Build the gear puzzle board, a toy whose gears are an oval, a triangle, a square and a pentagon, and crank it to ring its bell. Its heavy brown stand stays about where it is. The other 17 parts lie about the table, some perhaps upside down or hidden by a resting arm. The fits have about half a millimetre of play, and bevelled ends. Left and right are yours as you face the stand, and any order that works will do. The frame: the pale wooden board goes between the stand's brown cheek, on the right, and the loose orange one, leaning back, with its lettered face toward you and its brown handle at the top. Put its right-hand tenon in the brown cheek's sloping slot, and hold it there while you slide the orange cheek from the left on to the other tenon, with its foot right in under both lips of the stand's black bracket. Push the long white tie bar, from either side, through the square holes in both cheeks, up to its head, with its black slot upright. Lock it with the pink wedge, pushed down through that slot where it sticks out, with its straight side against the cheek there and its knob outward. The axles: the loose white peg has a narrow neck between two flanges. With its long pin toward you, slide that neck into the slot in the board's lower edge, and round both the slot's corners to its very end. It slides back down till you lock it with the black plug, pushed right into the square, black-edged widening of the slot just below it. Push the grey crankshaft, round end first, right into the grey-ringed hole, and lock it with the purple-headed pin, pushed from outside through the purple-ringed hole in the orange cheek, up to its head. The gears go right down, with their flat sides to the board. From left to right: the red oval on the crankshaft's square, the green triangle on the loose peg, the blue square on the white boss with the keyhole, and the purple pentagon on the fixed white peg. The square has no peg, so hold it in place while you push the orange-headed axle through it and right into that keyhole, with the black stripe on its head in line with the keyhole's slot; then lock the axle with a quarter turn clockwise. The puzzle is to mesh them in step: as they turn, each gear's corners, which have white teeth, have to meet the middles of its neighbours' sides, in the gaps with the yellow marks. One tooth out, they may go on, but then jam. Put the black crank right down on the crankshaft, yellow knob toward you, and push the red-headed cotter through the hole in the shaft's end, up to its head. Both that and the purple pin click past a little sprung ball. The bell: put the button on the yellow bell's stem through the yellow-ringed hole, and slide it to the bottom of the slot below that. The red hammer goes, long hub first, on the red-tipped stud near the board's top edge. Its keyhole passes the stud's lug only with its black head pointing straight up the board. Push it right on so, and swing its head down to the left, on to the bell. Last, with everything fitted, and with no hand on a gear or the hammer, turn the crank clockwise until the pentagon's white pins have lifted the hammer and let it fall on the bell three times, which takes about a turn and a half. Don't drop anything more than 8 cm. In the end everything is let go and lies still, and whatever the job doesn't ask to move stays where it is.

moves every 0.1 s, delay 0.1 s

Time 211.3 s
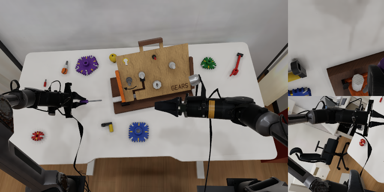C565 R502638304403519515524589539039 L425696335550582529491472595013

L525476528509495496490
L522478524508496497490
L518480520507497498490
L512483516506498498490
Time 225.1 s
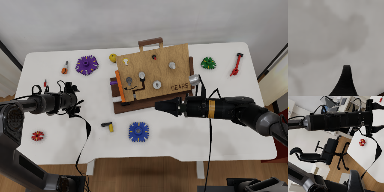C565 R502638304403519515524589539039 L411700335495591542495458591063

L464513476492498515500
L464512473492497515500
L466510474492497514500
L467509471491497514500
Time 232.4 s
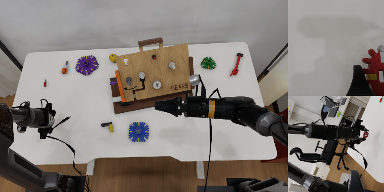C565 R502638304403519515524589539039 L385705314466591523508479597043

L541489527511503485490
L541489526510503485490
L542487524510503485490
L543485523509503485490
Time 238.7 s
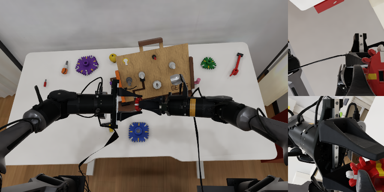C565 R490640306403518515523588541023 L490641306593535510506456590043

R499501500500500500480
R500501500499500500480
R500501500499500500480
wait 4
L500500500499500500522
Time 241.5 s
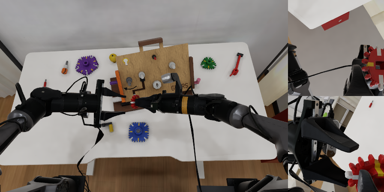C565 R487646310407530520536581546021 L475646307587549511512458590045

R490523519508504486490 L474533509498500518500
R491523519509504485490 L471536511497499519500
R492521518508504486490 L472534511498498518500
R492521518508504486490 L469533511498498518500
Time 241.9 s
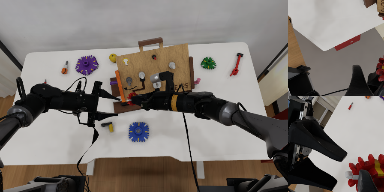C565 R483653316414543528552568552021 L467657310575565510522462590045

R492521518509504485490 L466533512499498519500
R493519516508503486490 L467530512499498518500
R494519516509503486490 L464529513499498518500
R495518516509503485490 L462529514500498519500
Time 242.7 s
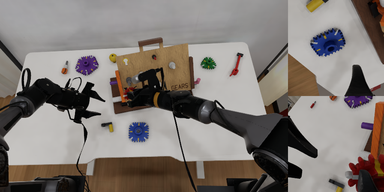C565 R479662326433560544572539557021 L447673317547588511534471589045

R497514512509503485490 L458521516502498518500
R498512512509503485490 L456520517503499519500
R498511512509504485490 L457518517503499518500
R499510511510504485490 L456516518503500518500
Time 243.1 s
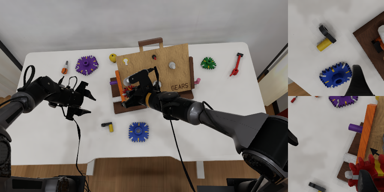C565 R477665329445565552579522557021 L435679322530595513539475589045

R500509511510503484490 L455515520504500518500
R500508510510503485490 L456514520504500518500
R501506509509504484490 L456512521505501518500
R501505507509504484490 L455510523506502518500
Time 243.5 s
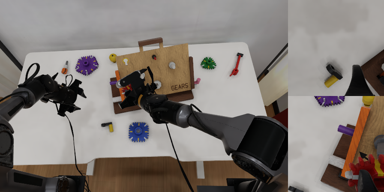C565 R476666331457567560583504556021 L422684327512598517544479587045

R502504507509504484490 L457509523506502517500
R502504506509504485490 L457507525507503517500
R502503506509505484490 L457506527507503517500
R503503505509505485490 L460504526508504516500
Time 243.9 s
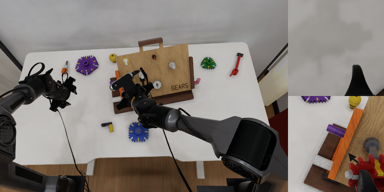C565 R476667332470568567584486552021 L410686335496597523551482584045

R502506510508504486490 L461503528508505515500
R501511514507504487490 L461503531509507515500
R500511517507503488490 L465502529508507514500
R501508512505502492490 L467502532509509514500
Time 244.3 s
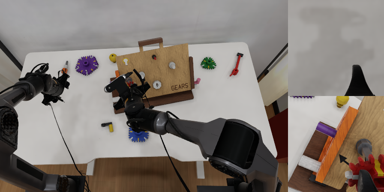C565 R476668334481567572584473547021 L399688342484594531558484580045

R501504507504501495490 L468502534510511514500
R500501504503500497490 L475502530508510511500
R500500504502500498490 L480504531508514509500
R500500504502500498490 L481507534508517509500
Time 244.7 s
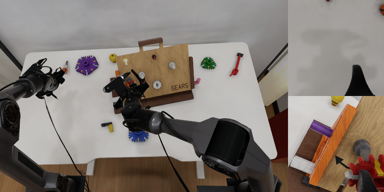C565 R476670336484566574583469545021 L390689352475587542569486571045

R501501504502500498490 L484510536508521509500
R501501503 L487512535507524510500
R501501502 L490513532506525510500
L491513530506525510500
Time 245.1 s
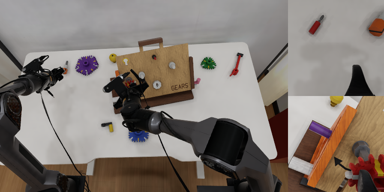C565 R476670337485565575583467545021 L385693363479582553585488552045

L492513528507525510500
L492512526507524510500
L495508518506516507500
L497507515505514506500
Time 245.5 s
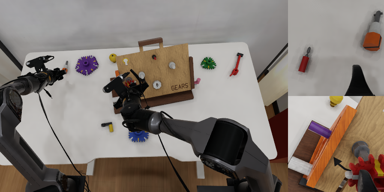C565 R476670337485565575583466545021 L382698370486577562596496527045

L498508514505514505500
L499509514505515504500
L501509510504514503500
L503508506503512503500
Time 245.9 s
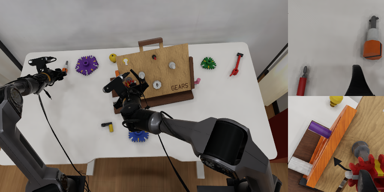C565 R476670337485565575583466545021 L382701374491574567599499514045

L504508504502511502500
L504508504502510501500
L505508504502511501500
L505507504501509500500
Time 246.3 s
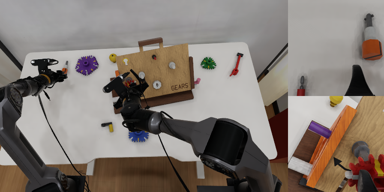C565 R476670337485565575583466545021 L383704375496573569600501505045

L503504503501506499500
L502502502501503499500
L502500501
hold
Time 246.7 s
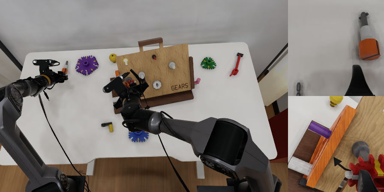C565 R476670337485565575583466545021 L383705375499573569600502499045

hold
R500501502
R500502503
R500502504
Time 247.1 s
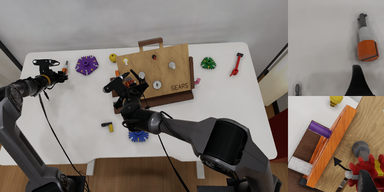C565 R476670337486565575582466545021 L384705375500572569600501498045

R499502504
R499502504
R499502504
R498502503
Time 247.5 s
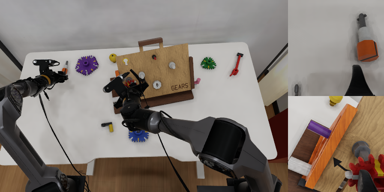C565 R476671338486565575582465545021 L384705375501572570600501498045

R498501503
R498501503
R498502504
R498504505
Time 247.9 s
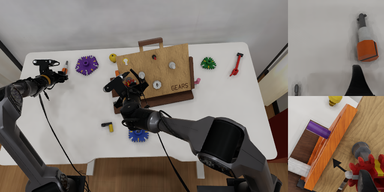C565 R476672338486565575582465545021 L384705375501572570600501498044

R499506506500499499490
R499505506
R499505506
R499506507
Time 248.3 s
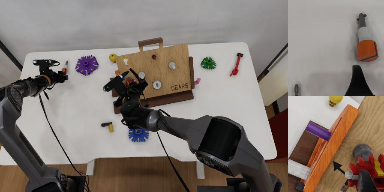C565 R476673340486564575582465545021 L384705375501572570600501498044

R499505506
R499505506
R499506507
R499505506
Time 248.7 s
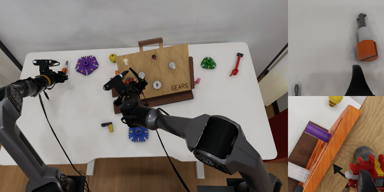C565 R475674341487564575582465545021 L384705375501572569600501498044

R499506506
R499506507
R499505506
R499506506
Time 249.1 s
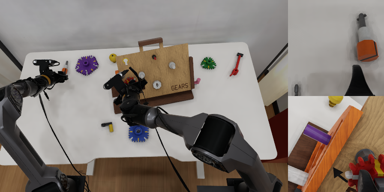C565 R475676343487564575582465545021 L384705375501572569600501498044

R499506507
R499506506
R499506507
R499506507
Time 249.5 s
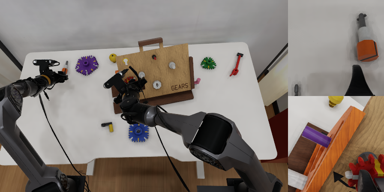C565 R475677345487564575582465545021 L384705375501572569600501498044

R499505506
R500504504
R500503502
R500502502
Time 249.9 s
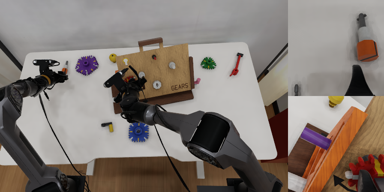C565 R474678346486564575582465545021 L384705375501572569600501498044

R500502502
R500502501
R501502501
R501502501
R501502501
R501501501
R502503502
R504504503
R503504503
R503504502
R503504502
R503504502
R503504502
R503504502
R503504502
R503504502
R502502500
R501499499
R500499499500500500514
R500498499500500500513
R500498499500500500510
R499498497
R497498496
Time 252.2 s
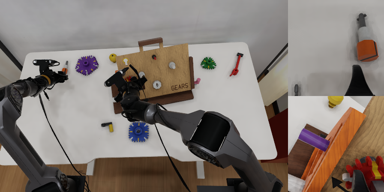C565 R475678347486564575582465545033 L384705375501572569600501498044

R497498496
R498498496
R498498497
R499499498
R499499498
R499499498
R500499498
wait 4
R503492491
R505485482
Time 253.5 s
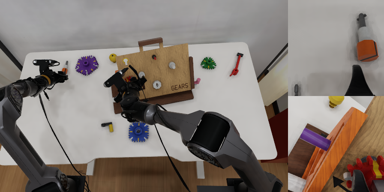C565 R475678346486565575581464546033 L384705375501572569600501498044

R517481482499502500510
R528479486497504500510
R532482491496505500505
R537487496496506499500
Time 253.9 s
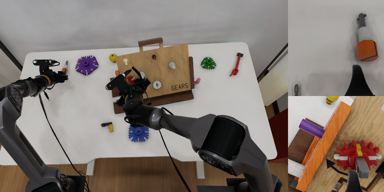C565 R479671340487566574582465545042 L384705375501572569600501498044

R542491501495506498500
R547493503495507498500
R533496503496505498500
R532498504496505499500
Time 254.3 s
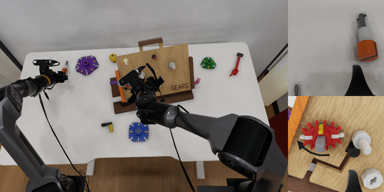C565 R493667339494570571585466541042 L384705375501572569600501498044

R536499504495506499500
R544500504494507499500
R531500504496505499500
R530502506495505500500
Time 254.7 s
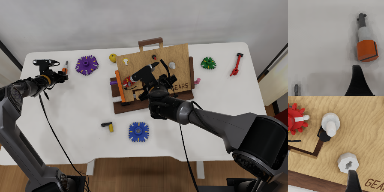C565 R505666339500573568587466536042 L384705375501572569600501498044

R534505508493507500500
R541507509492508501500
R530505507494506501500
R528507509494506502500
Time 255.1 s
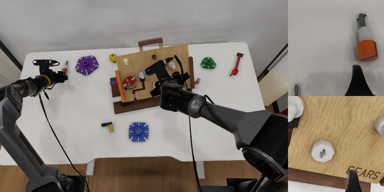C565 R518668341507578562590468531042 L384705375501572569600501498044

R530509513493508503500
R535511516492509503500
R525507513495507503500
R523507515495507504500
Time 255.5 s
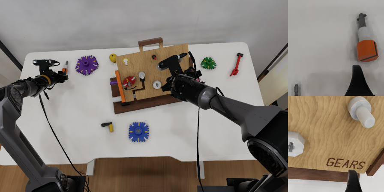C565 R529671344511583554593471525042 L384705375501572569600501498044

R525509520495508505500
R531512524494509506500
R522510518495506504500
R522510518496506505500
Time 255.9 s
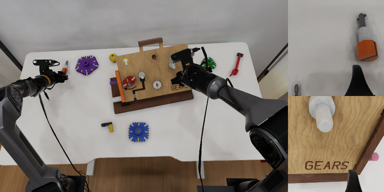C565 R538673349513587548596477517042 L384705375501572569600501498044

R526510520496508506500
R532512523496509508500
R524509518497507506500
R522509520498506506500
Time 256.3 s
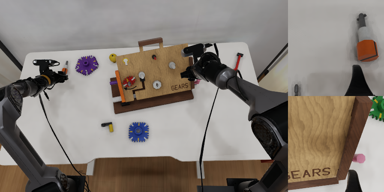C565 R548676353512590541598483509042 L384705375501572569600501498044

R525509524499507507500
R530511528499508508500
R523509522500506506500
R520511525500505506500
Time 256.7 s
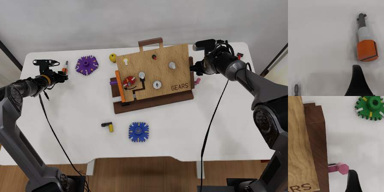C565 R557679359509592538599490500042 L384705375501572569600501498044

R520513530501506506500
R524516535501506506500
R519512526502505505500
R515514528502504504500
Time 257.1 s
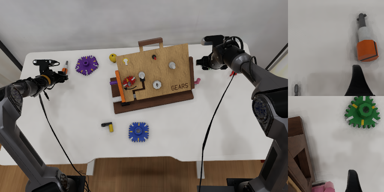C565 R563684366507593536600495495042 L384705375501572569600501498044

R512518533503503504500
R514522538503503504500
R512518527503503503500
R508517525503502502500
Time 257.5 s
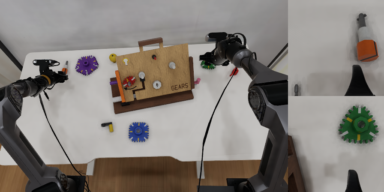C565 R567690375505593536600498491042 L384705375501572569600501498044

R505517525503501501500
R504517525503501501500
R504516521503501501500
R504511515502501501500
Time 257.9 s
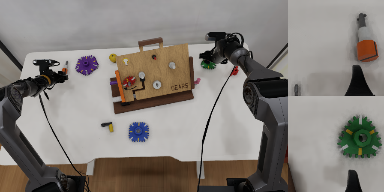C565 R568695380505593537600499491042 L384705375501572569600501498044

R504509514503501501500
R504507514503501501500
R504508513503501501500
R504508513503501501500
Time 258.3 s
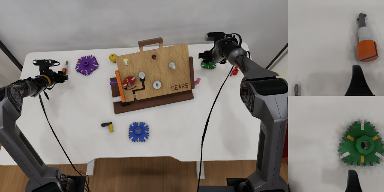C565 R568698383505593538600499490042 L384705375501572569600501498044

R504508512502501501500
R504507512503501501500
R504507511
R504505509
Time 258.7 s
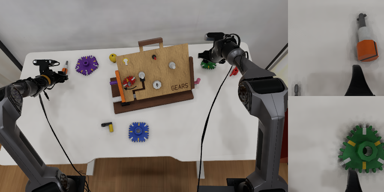C565 R568701384505592538600499490042 L384705375501572569600501498044

R504503509
R504501508
R504500508
R504500507
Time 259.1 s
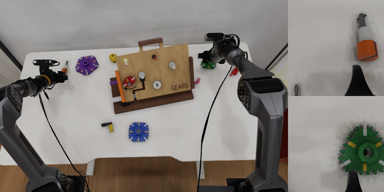C565 R568701385505592538600499490042 L384705375501572569600501498044

R504500507
R503500505
R501500503
hold
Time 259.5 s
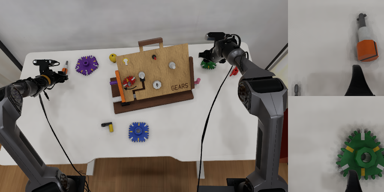C565 R569701386504592540599500489042 L384705375501572569600501498044

hold
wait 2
R501510504
R501519507
R501520507
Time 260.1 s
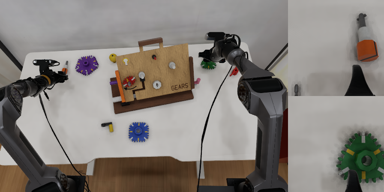C565 R569704388504591540599500490042 L384705375501572569600501498044

R502519506
R501515506
R501512506
R501510505
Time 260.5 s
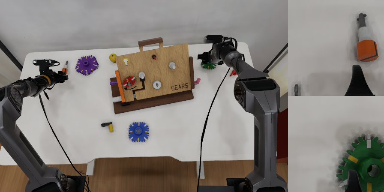C565 R570710390504592540599500490042 L384705375501572569600501498044

R501508504
R501507504
R500507504
R500507504
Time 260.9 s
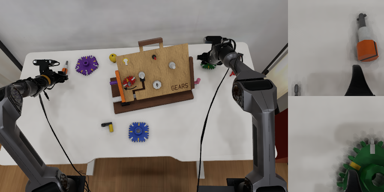C565 R570712391504592540599500490042 L384705375501572569600501498044

R501506502
R501504500
R501502499
hold
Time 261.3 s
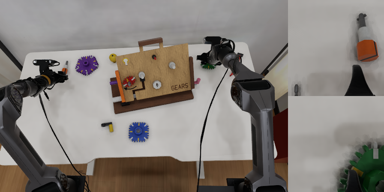C565 R570714392504591540599500490042 L384705375501572569600501498044

hold
R500500499499500500460
R501500499499501500460
R501501498499501500472
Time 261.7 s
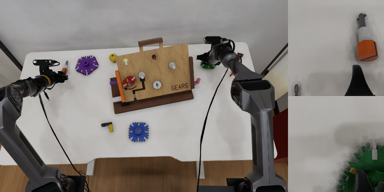C565 R570714392504591541599500490027 L384705375501572569600501498044

R500501498499500500473
R500501498499500500473
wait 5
R499488498
R499476497
R493458491502497502490
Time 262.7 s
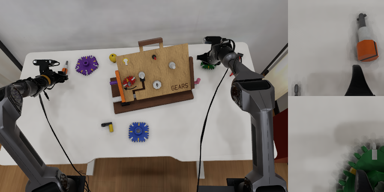C565 R570713390505593538599500489027 L384705375501572569600501498044

R487443487506494503490
R483437478509491503490
R481438473511490504490
R482444464512490503490
